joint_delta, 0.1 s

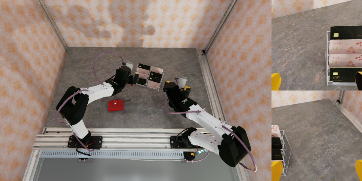R joints 34 59 35 -15 46 30, 298 -246 174, 85 -30 -44, -32 -95 2, 93. L joints -35 98 60 6 -18 -10, 413 47 142, 82 -24 -52, -30 -95 -2, 92. Camera -165 1 938, 49 0 -87, 1 -100 0

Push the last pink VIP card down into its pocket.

R500500500500500500501 L512447473518516516501
